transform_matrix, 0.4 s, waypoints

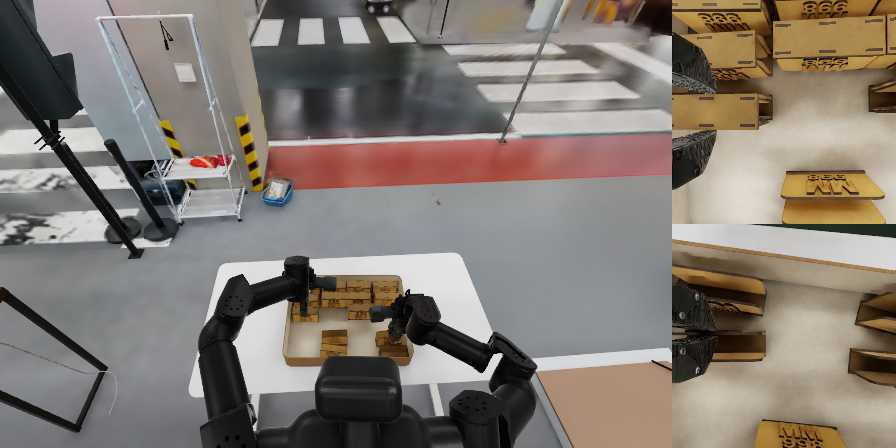R 413 -186 79, -1 14 -99, 100 8 1, 3. L 536 146 93, 0 0 -100, -100 5 0, 35. Camera -98 42 1249, 69 -3 -72, -5 -100 -1
right matrix: -0.081 0.997 -0.006 0.413 0.987 0.081 0.139 -0.186 0.139 0.006 -0.990 0.079; gripper: 0.003
left matrix: -0.049 -0.999 0.001 0.536 -0.999 0.049 0.005 0.146 -0.005 0.000 -1.000 0.093; gripper: 0.035

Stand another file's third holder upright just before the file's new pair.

right matrix: -0.081 0.997 -0.007 0.411 0.987 0.081 0.138 -0.184 0.138 0.004 -0.990 0.116; gripper: 0.000
left matrix: -0.050 -0.999 -0.001 0.536 -0.999 0.050 0.005 0.145 -0.005 0.001 -1.000 0.105; gripper: 0.049
